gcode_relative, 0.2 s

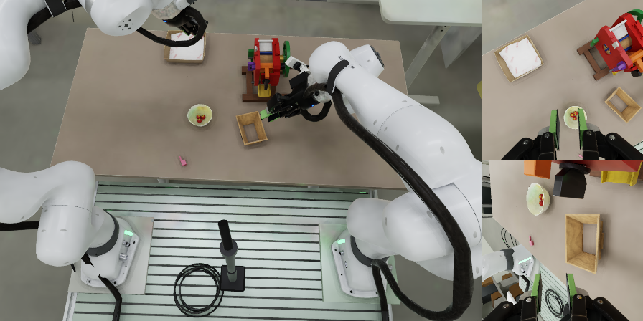R 332 -87 144, -13 73 -67, 18 -65 -74, 33. L 469 128 332, 33 -20 -92, -41 -91 5, 28. Camera -204 -17 1076, 38 0 -92, 4 -100 1

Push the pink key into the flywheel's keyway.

T1 G91 G1 X-8.5 Y19.2 Z4.5 A-3.7 B0.3 C0.8 S33.2
T2 G91 G1 X0.1 Y-0.3 Z-0.2 A0.0 B0.0 C0.0 S26.9
